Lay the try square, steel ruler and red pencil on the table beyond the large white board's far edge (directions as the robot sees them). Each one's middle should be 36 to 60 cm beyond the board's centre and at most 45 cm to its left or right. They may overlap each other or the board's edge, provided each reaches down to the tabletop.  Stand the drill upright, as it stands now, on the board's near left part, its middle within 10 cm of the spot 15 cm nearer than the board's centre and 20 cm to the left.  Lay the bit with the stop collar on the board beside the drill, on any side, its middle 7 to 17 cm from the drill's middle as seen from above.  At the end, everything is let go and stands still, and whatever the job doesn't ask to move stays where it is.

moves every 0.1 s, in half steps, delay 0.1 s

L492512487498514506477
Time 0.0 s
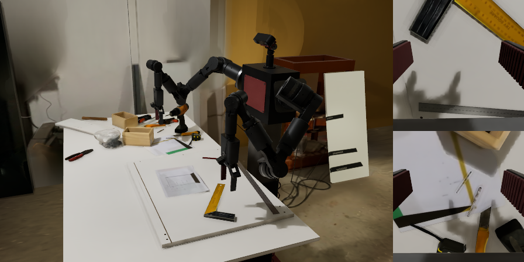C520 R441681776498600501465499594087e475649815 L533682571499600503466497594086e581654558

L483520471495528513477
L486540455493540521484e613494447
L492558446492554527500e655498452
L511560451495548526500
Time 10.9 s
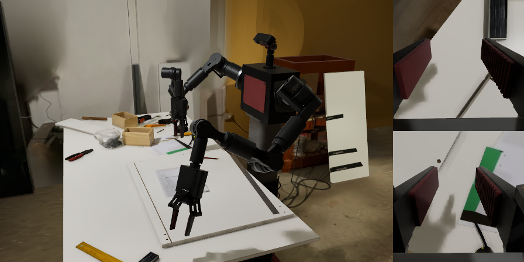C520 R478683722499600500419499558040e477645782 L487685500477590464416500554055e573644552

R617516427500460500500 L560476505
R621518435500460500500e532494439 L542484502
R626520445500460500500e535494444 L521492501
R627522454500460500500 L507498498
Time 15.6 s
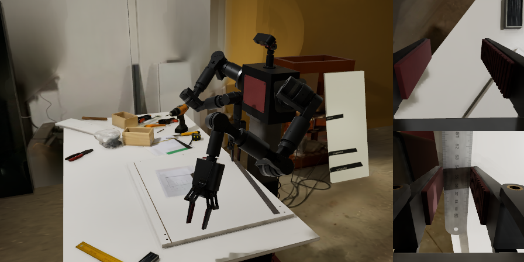C520 R556709699500600499403499476029e500642751 L499680501477590464416500554055e581647549

R502474501
R500462500
R500452500
R501470498e493476485
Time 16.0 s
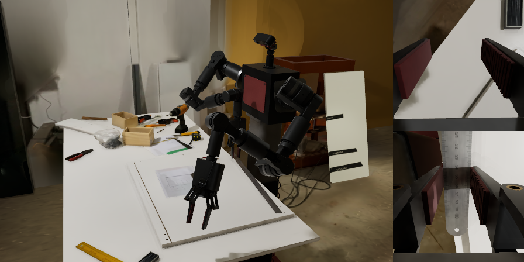C520 R556704700500600501403500476029e500640749 L499680501477590464416500554055e581647549

R501492496e492484493
R499498496
hold
hold
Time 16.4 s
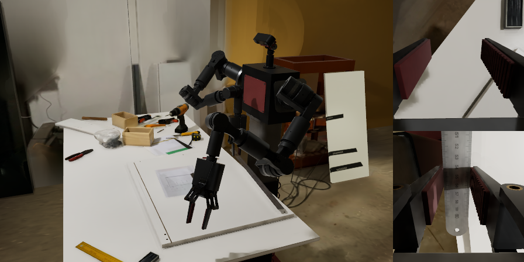C520 R557701699501600500403501476029e499637748 L499680501477590464416500554055e581647549

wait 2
R484490498
R467480497499500502490
R439480491498500506490
R419484488497500508490
R410490489499502510490
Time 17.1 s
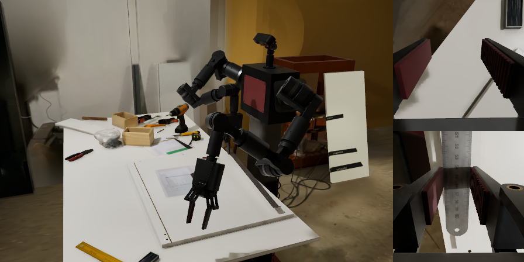C520 R545698698497600500403497475029e494634750 L499680501477590464416500554055e581647549

R409494488499502510490
R407496488497502509490
R407496488497502509490
R406496490499502510490
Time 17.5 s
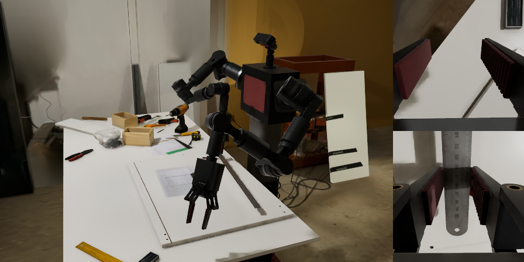C520 R529697696491600498404491475029e486631754 L499680501477590464416500554055e581647549

R409496488499502510490
R409496488497504509490
R409496488497502509490
R406498490497502509490
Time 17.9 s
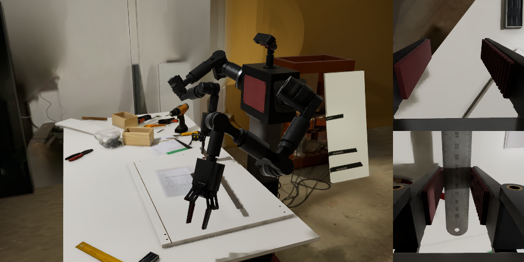C520 R510696694484599497404484475029e479626759 L499680501477590464416500554055e581647549

R406496490497504509490
R406496490499502510490
R407498488499502510490
R409498488497502509490e486496522
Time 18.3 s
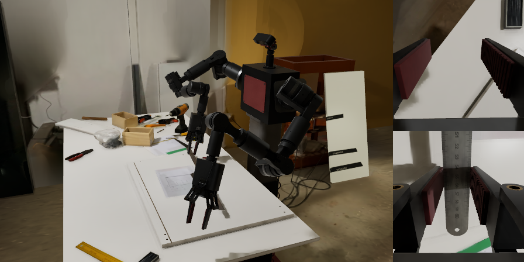C520 R491696691478597495406477476029e473623764 L499680501477590464416500554055e581647549

R408498490497502509490e486500522
R408500490497504509490
R408502490499504510490
R410500489499502510490
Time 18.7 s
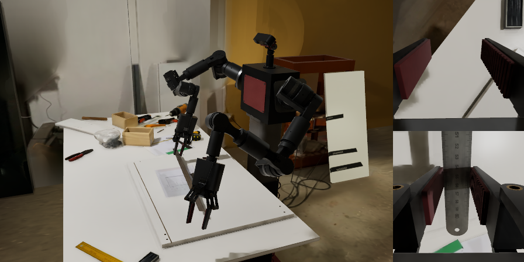C520 R469696688470595493408469477029e470621769 L499680501477590464416500554055e581647549

R410500489497502509490
R408500490497502509490
R408502490497502509490
R410502489497502509490
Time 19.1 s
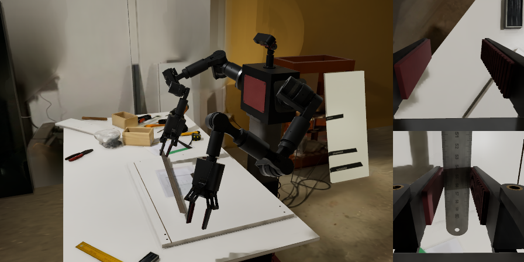C520 R452696686464593491410463477029e468619771 L499680501477590464416500554055e581647549

R410502491499502510490e499504504
R408502490499502510490e501508503
R410504489497504509490
R410506489497504509490
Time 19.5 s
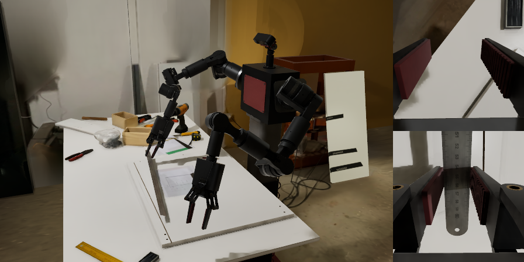C520 R433697684457590490413456478029e467619773 L499680501477590464416500554055e581647549

R410504489497502509490
R410502489497502509490
R410504489497502509490
R410504491497502509490
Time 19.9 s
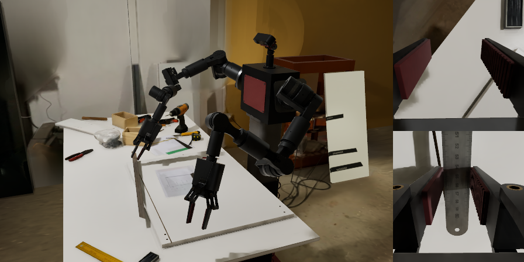C520 R413698682450586489416449479029e467618772 L499680501477590464416500554055e581647549

R412504490497502509490
R412512490497502508490
R414520490497502508490
R432530493498504506490
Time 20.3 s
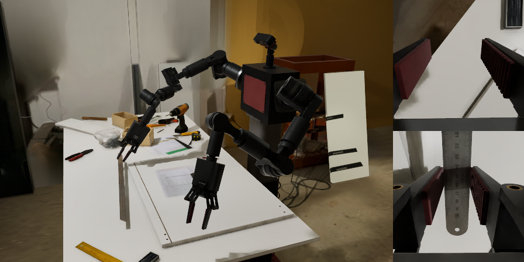C520 R392700680444582487420443481029e469617767 L499680501477590464416500554055e581647549

R450538493
R469536493
R482532498e518510479
R491522497e513510488
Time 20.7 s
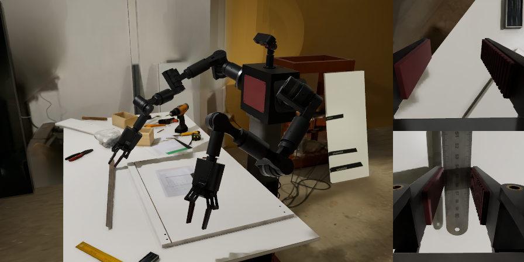C520 R384706678443581488421441482029e473617760 L499680501477590464416500554055e581647549

R496516499
R498506499
hold
hold
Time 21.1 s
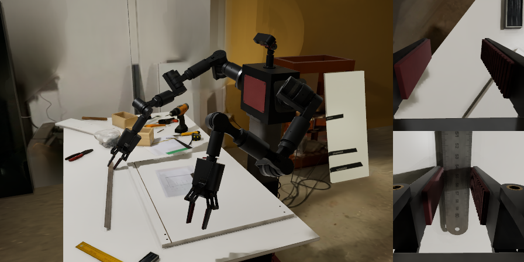C520 R383709678443581487421442483029e475618758 L499680501477590464416500554055e581647549

hold
R499500502499498502517
R499500502499498502517
R508474503500500500516
R516446502500500500506
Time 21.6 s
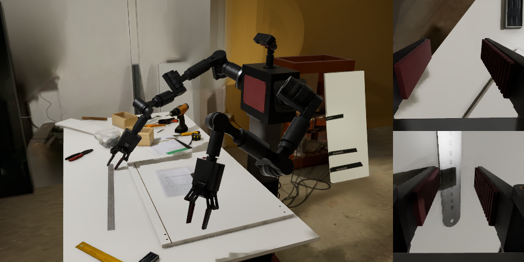C520 R384708678443581487421441482041e474619760 L499680501477590464416500554055e581647549

R558432493501490496500
R596432486501480490500
R619456477502474488500
R628478474505470487500
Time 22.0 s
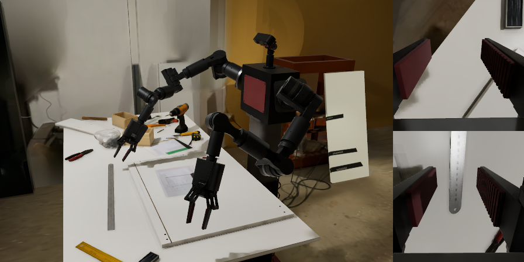C520 R398695675448584483420445474043e469618767 L499680501477590464416500554055e581647549

R635486472507468486500
R638486471507470486500
R638490483507468486500e504516501
R641490491507466486500e506518502
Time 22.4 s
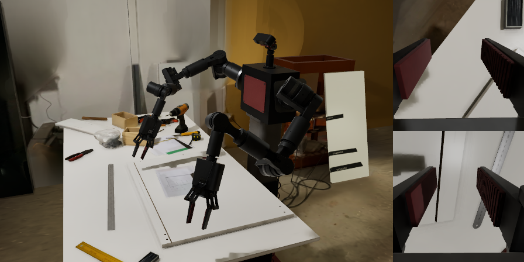C520 R425691670462590478424456453043e468618770 L499680501477590464416500554055e581647549

R642498506509468486500
R640500518511466487500
R639504533513466488500
R638510543513466488500
